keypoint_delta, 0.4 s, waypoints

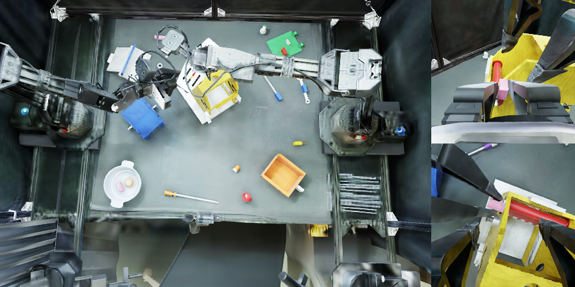R -66 854 380, -32 91 26, 56 -5 83, 62. L -98 880 380, 83 26 50, 54 -14 -83, 11. Camera 1064, 1 98 19, 100 -1 0

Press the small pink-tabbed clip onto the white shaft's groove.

R500500500497500497503500504 L493510510493503508506502489
